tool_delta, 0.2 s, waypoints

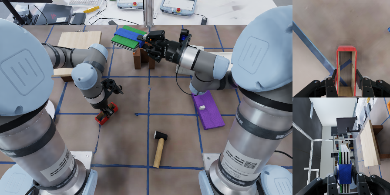R -25 405 476, -90 0 43, 0 100 1, 30. L -206 690 305, 0 100 0, 77 0 -64, 39. Camera 725, -1 87 49, 100 1 0

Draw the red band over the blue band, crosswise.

R500500500500500500470 L501499490500500500462
